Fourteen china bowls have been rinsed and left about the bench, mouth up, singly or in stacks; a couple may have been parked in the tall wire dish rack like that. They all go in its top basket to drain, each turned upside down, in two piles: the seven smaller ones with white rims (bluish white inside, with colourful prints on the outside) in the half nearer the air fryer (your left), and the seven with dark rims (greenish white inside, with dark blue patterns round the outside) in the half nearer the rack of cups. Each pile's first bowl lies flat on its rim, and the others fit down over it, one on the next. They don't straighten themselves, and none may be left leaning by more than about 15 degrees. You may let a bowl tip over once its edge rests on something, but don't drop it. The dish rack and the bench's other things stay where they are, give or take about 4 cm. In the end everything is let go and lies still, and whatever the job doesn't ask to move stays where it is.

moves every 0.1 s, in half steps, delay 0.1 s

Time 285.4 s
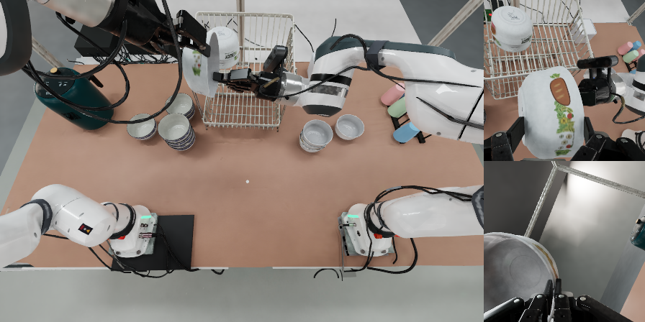C569 R479600352403477504481589540007e622565274 L475575341545581537589465469073e365568238

L502500502500500500460
hold
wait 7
R500498500500500500532
R500498500500500500532
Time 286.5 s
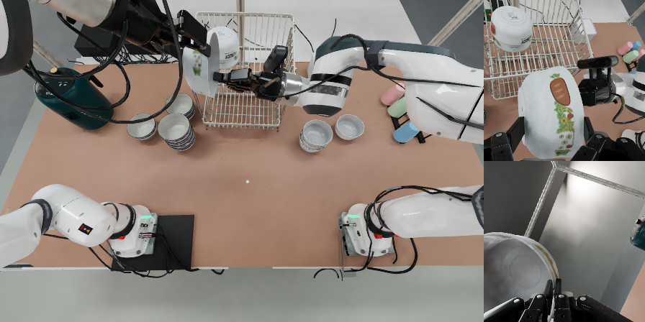C569 R479600352403478504481590540007e622565274 L475575341545581537589465469073e366567239

R500498500500500500532
R500502502500500498522
R500506504500502498510 L500494496
R500506504 L498490496
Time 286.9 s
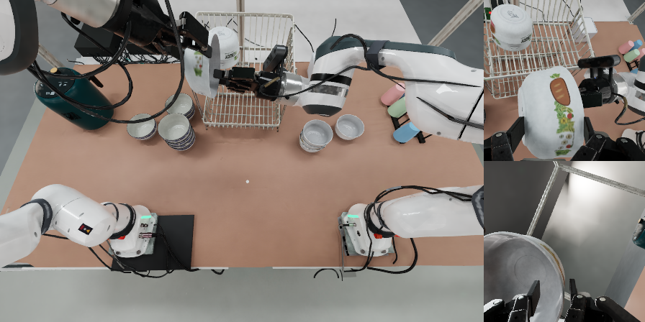C569 R479599351403477503480589540039e622565274 L475576342544582537589466470073e366567239

R500506504 L498490496
R500506504 L496492496
R500506504 L496494498
R500504502 L496498498
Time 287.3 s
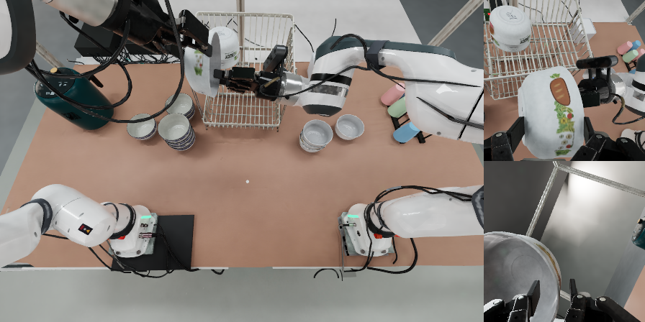C569 R479599352403477504480589540039e622565274 L476575342545581537588465469073e366567239

L496500498
L496502498
R512504498 L490502498
R524506498 L486502500
R552512496 L474502498498500504490
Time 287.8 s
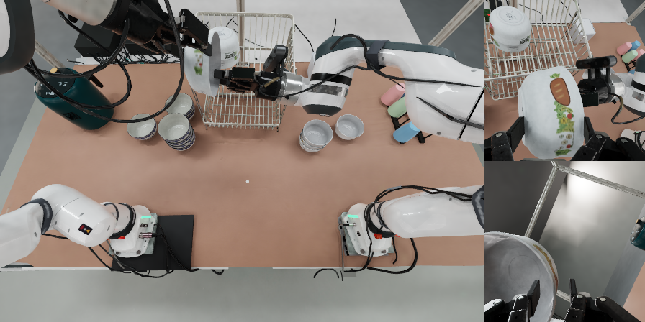C569 R479600352403477504481589540039e622565273 L476575341545581537588465469073e366567239

R576518494 L462504498498502506490
R596528486500498494500 L448508496494508512490
R606534482498496488500 L440510492492514516490
R600536474498496486500 L442510492492516518490
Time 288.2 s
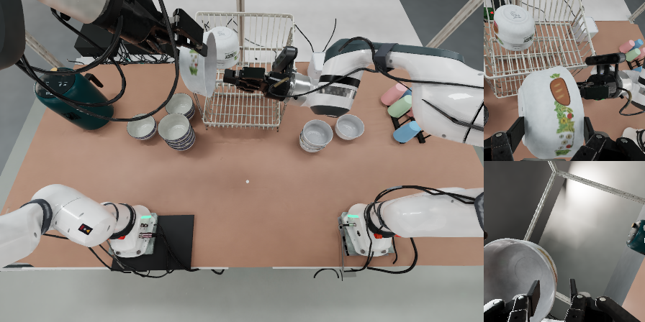C569 R488602354403478506482590540039e624565270 L472575341543583536589467469073e365567239

R598538470498494480500 L446508490492520520490
R596546468498494476500 L448510488492522522490
R596550468498494472500 L448512490490526524490
R578540472498494478500 L460510496492522520490
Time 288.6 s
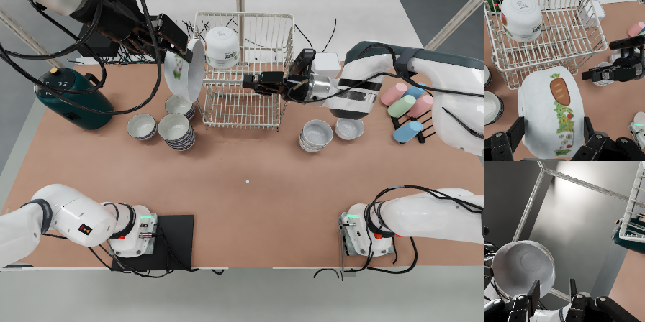C569 R501608354401487507491592539039e627564260 L464577339538588529589473464073e364567239

R576544472496496474500 L466510504492522522490
R578550472496496470500 L468512508494522524490
R586558474494496466500 L466514512492526528490
R572548478496498472500 L474512514494522524490
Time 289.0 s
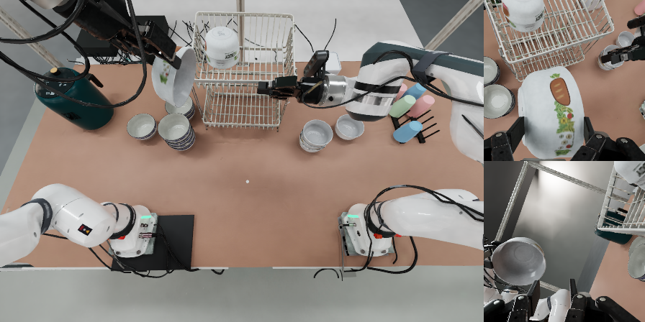C569 R511614353400500506502593537039e630565252 L458578338533592523588479457073e364567241

R574548478496498472500 L476510518494522526490
R578554478494498468500 L476512520496522526490
R586560478494498464500 L472514520496526530490
R572548480494498472500 L478510518496522524490
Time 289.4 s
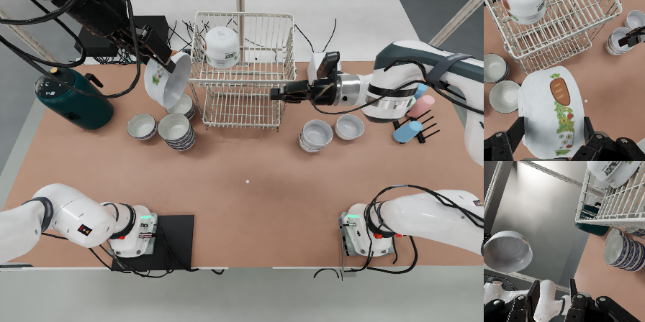C569 R522620352401514507516592535039e631566245 L454580338525595518585487449073e366566245

R574548480496498472500 L480510520496522526490
R578554478494498468500 L480510524496524526490
R586560478494498464500 L478512526498526530490
R572548480494498472500 L482510524498522526490
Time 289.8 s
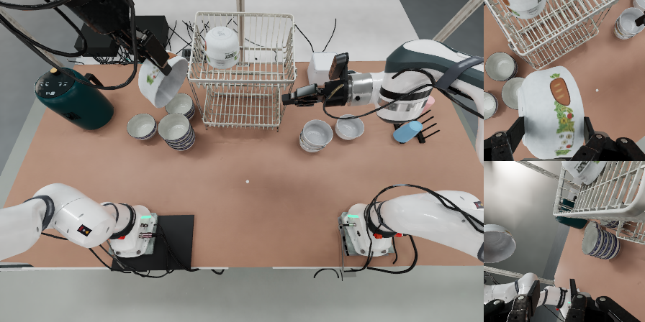C569 R534628352405531507531589532039e632568240 L451581340515598515580497440073e368564250

R574548480494498472500 L486510526498522526490
R576554480494496468500 L488512528500524528490
R586560480492496464500 L486512530502526530490
R570548480492496472500 L490510526500522526490
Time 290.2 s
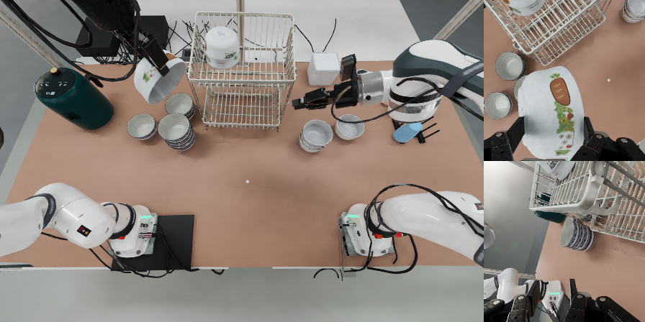C569 R544635352411545507545584530039e631569236 L449583343505599514574505433073e371564255

R570548482492496474500 L492512530502522524490
R574554484492496472500 L492512534502524526490
R582562488492496468500 L490514538504526528490
R568550486492496474500 L492510530504522524490
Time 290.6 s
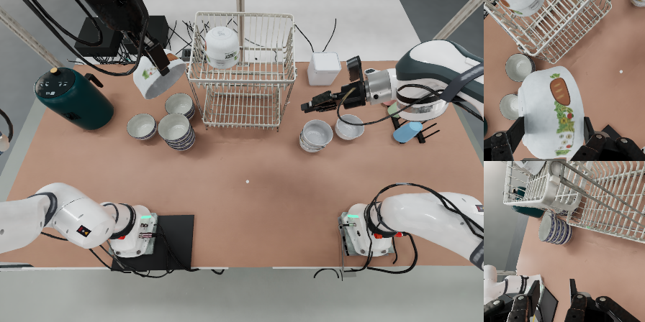C569 R554642353418557507556578528039e630570235 L448585346497599516567514427073e373563258

R566552492490496474500 L496512532506522524490
R568556494490496472500 L496512536508524524490
R576564500490496470500 L496514542510528524490
R562554500490496474500 L500512538508524520490
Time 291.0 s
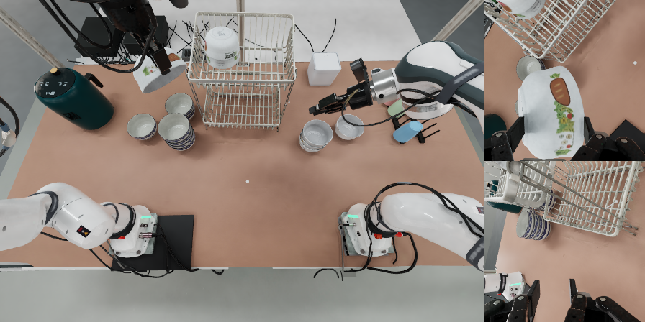C569 R563648355425566507565571526039e629570236 L447586349491598520559521422073e375563260

R562560506490496474500 L504514546512524518490
R564568512488494472500 L506518550514526516490
R570576518486494468500 L508520556518528516490
R556566518488494474500 L504522546514524516490
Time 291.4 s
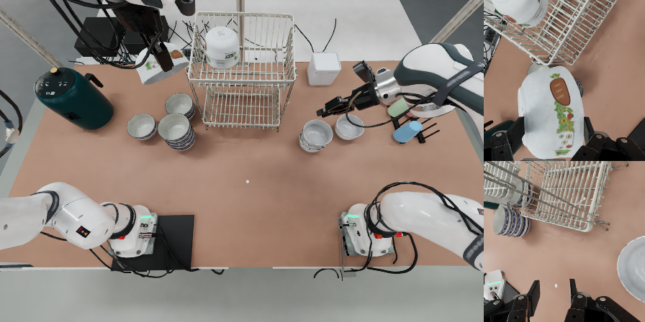C569 R574655356435576507575562524039e627569238 L449587355487595527548530418073e376563261

R556564522488496474500 L506524548516524516490
R558564526488496472500 L508524552518526516490
R566570528486496468500 L510524558522528516490
R554558522488494474500 L506522548518524514490
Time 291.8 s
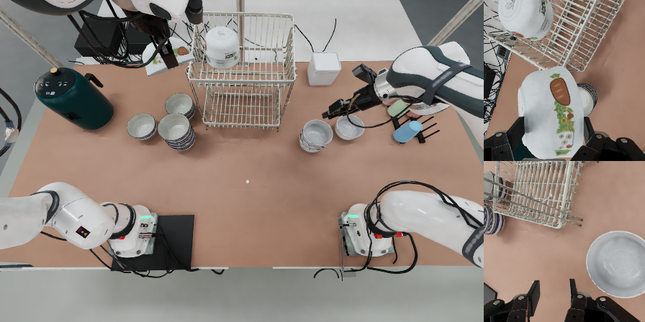C569 R582662359444583506582553522039e626568242 L451589361487593535539538416073e376563261

R554560524488494474500 L506524548518524514490
R560564526488494472500 L508522552520526514490
R568570528486496470500 L512522560522528514490
R554560522486496476500 L506520548518524514490
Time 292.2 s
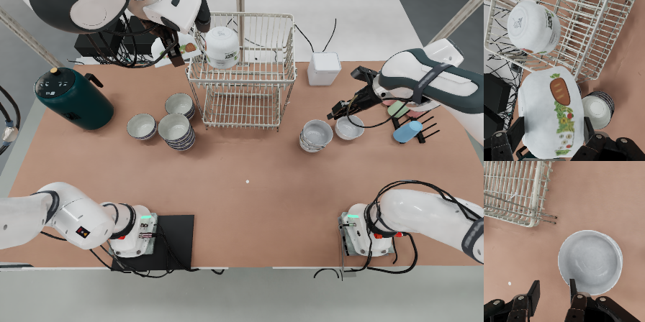C569 R593671363458591504589541520039e625566249 L455592370488588546528547417073e376563261

R552564522486496476500 L510522554520524512490
R554570522488494474500 L514524566524526512490
R558576524488494472500 L520524574526528512490
R548578520488494476500 L524530582526530512490
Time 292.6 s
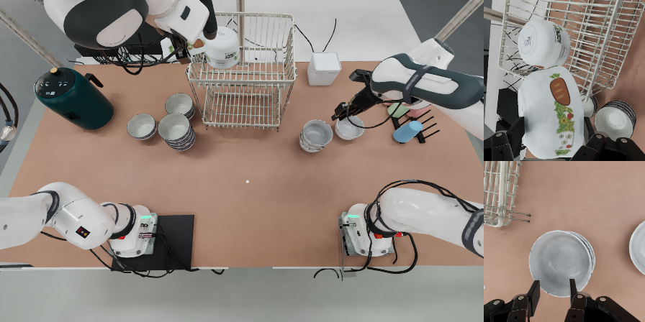C569 R601678367468595502593531519039e625565256 L459594377491583555519555419073e376563261

R538580516488496482500 L528532586526530512490
R530578514488496486500 L530530590526530512490
R520570508488494490500 L534532592526528510490
R510564502490494492500 L538530596526528510490
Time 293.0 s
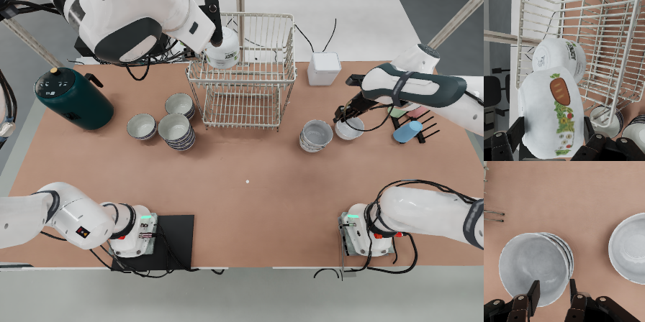C569 R607688370477597500596522517039e626564264 L465598389499574567507567426073e377563263

R502558500490494494500 L540530596526528510490
R500544498492494496500 L526524574518520510490
R500532494492494496500 L526530574520518508490
R502522494492494498500 L526530574522518508490
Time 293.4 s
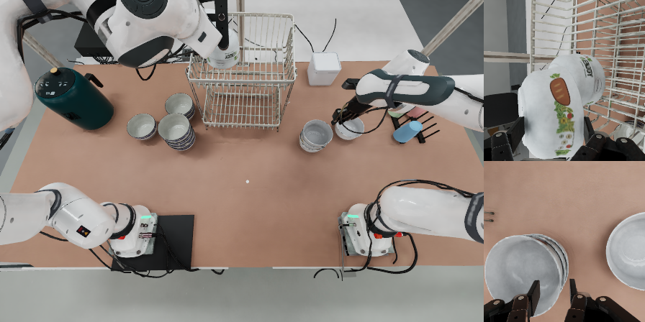C569 R607693370478598500596522517039e627564269 L471601399505567574500574433073e379563268

R502518492492494496500 L528532574524518506490
R502516492494494496500 L518530556518512504490
R502516492494494496500 L512534546516508502490
R500514494494496498500 L508532540518506500490
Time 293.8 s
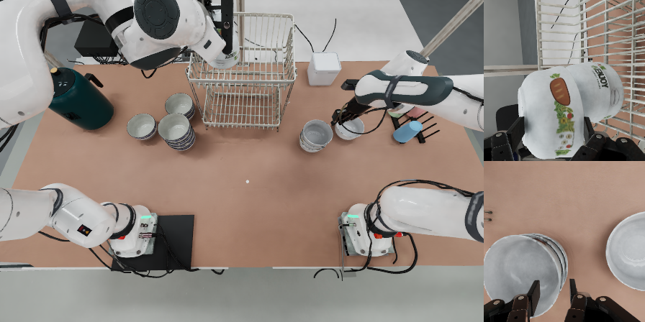C569 R607694370479598499596521518039e627564271 L475605408511559580493581441073e382564273

R500512496494496500500 L506532536518504500490
R500506500 L504532532516504500490
L502530526512502500490
L498526522510502500490
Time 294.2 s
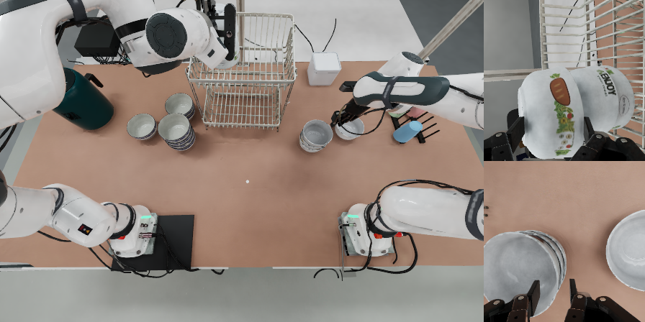C569 R607696370480598496596521519039e628565272 L477609412513552584493585448073e383565276

R500496498 L496524520510502500490
R500496496 L494522518510502500490
R500498496 L494524516510500502490
R502498496 L494526516510500502490
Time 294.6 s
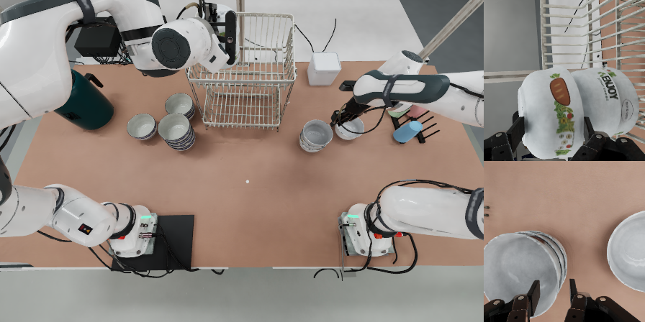C569 R607696370479598495596521519039e628565273 L478610413514549586493587451073e384565277

R502498496 L494522514508500502490
R502498496 L496516512
R502498496 L494510510
R502498498 L494506510
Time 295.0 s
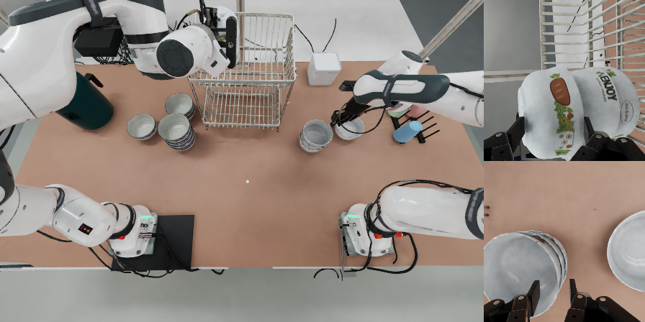C569 R607696370479598495596521519039e628565273 L478613414513547587493588454073e384565278

R502498498 L494506508
R502498498 L494506508
R502498498 L494506508
R502498498 L498506504
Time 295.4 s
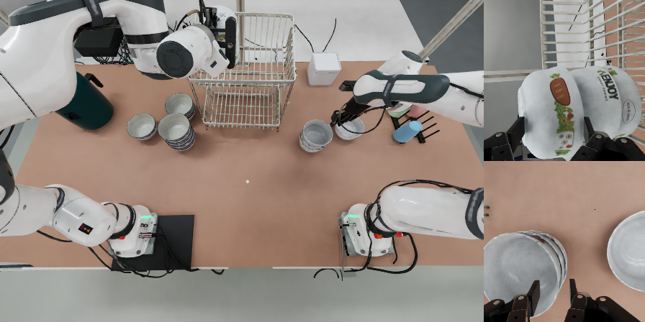C569 R607696370479598495596521519039e628565273 L477613414513546588492589455073e384565278

R502498498 L500504502
R502498498
R502498498
R502498496
